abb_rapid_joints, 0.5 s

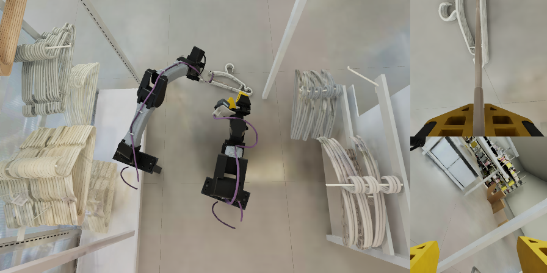R joints 9 86 20 64 -11 -54, 383 -138 606, 94 34 -3, 22 -54 81, 59. L joints -12 151 114 -29 -3 84, 570 125 358, 41 -2 -91, -91 8 -41, 3. Camera -46 -226 1543, 23 15 -96, 35 -93 -6
T_ROB_R: MoveAbsJ [8.6,86.0,20.2,64.1,-11.3,-54.3], vmax, fine, tool0;
T_ROB_R: g_MoveTo 59.3;
T_ROB_L: MoveAbsJ [-11.6,151.3,114.1,-29.0,-3.4,84.4], vmax, fine, tool0;
T_ROB_L: g_MoveTo 3.3;

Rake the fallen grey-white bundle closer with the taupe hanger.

T_ROB_R: g_MoveTo 59.1;
T_ROB_L: MoveAbsJ [-12.2,137.0,92.1,-26.7,-3.3,81.1], vmax, fine, tool0;
T_ROB_L: g_MoveTo 0.0;
